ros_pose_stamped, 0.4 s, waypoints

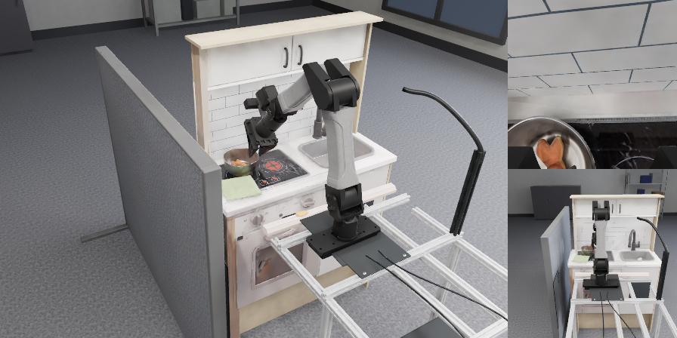R 435 19 47, 64 11 -76, 0 -99 -15, 34. Camera -691 665 801, 74 -42 -53, -49 -87 1
pose: {position: {x: 0.4355, y: 0.0191, z: 0.0472}, orientation: {x: -0.938, y: 0.026, z: -0.340, w: 0.069}}
gripper: {position: 0.0345}

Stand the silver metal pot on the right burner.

pose: {position: {x: 0.4378, y: 0.0208, z: 0.0373}, orientation: {x: -0.942, y: 0.025, z: -0.329, w: 0.064}}
gripper: {position: 0.0339}
